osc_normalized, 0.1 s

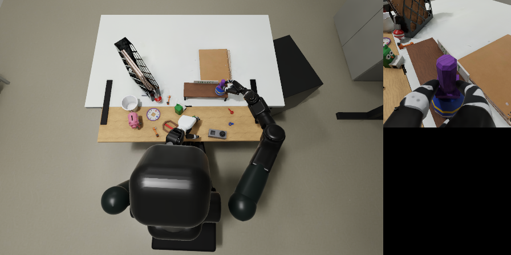R 636 -200 136, 36 79 -50, 89 -45 -7, 20, tips 7 52 210, 13 89 202, -3 55 138, -25 64 135, -47 75 136. L 397 -70 63, 6 -68 -73, 100 -2 9, 89, tips 2 22 171, 12 155 184, 25 88 133, 47 96 126, 69 107 120. Camera 31 -35 1120, 32 0 -95, 4 -100 1

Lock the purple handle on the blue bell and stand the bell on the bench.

[0.003, -0.002, 0.006, 0.000, 0.000, 0.000, 1.00, 0.000, 0.000, 0.000, 0.000, 0.000, 0.000, 0.000, 0.000, 0.000, 0.000, 0.000, 0.000, 0.000, 0.000, 0.000, 0.000, 0.000, 0.000, 0.000, 0.000, 0.000, -0.99, 0.000, 0.000, 0.000, 0.000, 0.000, 0.000, 0.000, 0.000, 0.000, 0.000, 0.000, 0.000, 0.000, 0.000, 0.000]
